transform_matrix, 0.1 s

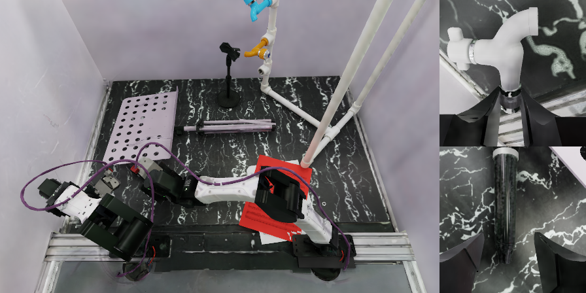R 199 245 75, 54 60 -59, 80 -58 16, 60. L 114 477 44, 35 1 -94, -60 -76 -23, 19. Camera -177 19 949, 52 2 -86, 0 -100 -2
right matrix: 0.246 0.803 0.543 0.199 0.557 -0.576 0.599 0.245 0.794 0.155 -0.588 0.075; gripper: 0.060
left matrix: 0.718 -0.603 0.347 0.114 -0.647 -0.762 0.013 0.477 0.256 -0.234 -0.938 0.044; gripper: 0.019

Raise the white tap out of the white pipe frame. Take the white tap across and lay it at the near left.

right matrix: 0.164 0.776 0.608 0.211 0.556 -0.583 0.593 0.257 0.815 0.241 -0.527 0.086
left matrix: 0.730 -0.602 0.326 0.108 -0.632 -0.775 -0.015 0.468 0.261 -0.195 -0.945 0.025; gripper: 0.000
